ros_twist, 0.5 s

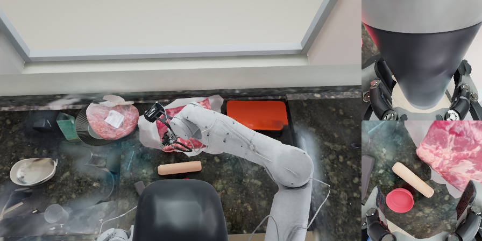R 499 2 206, 23 25 -94, 73 -68 0, 115. L 200 -36 156, 30 -95 -1, -47 -15 87, 96. Camera 41 -13 1262, 44 -2 -90, -4 -100 0

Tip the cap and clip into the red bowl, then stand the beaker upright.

right_twist: {linear: {x: 0.000, y: 0.000, z: 0.000}, angular: {x: 0.00, y: 0.00, z: 0.00}}
right_gripper: {position: 0.115}
left_twist: {linear: {x: -0.050, y: -0.007, z: -0.003}, angular: {x: -0.06, y: 0.15, z: -0.16}}
left_gripper: {position: 0.056}
